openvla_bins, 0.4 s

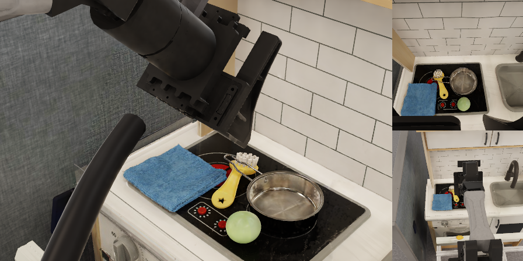R 19 -6 591, 53 31 79, 68 40 -61, 74. Camera 502, 0 -83 -55

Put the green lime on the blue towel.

126 158 137 128 130 132 255
